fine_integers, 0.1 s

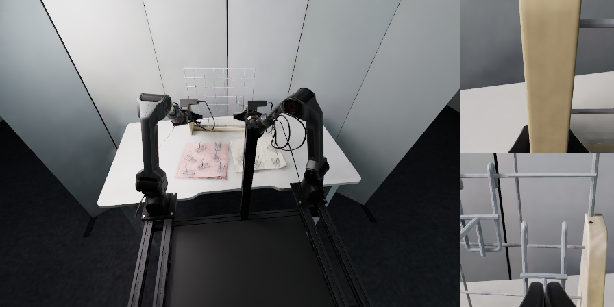R 436 -114 180, 98 -3 -19, -4 -100 -2, 2. L 526 197 110, 86 -12 -49, -13 -99 1, 11. Camera -487 81 780, 71 -8 -70, -11 -99 0
43636,-11450,17957,24120,-631,19986,204,52589,19662,11030,26461,-1658,15376,1105

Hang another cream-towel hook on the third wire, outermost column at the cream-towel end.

44085,-11497,17684,24147,-735,19878,0,52590,19655,11033,26452,-1636,15373,0
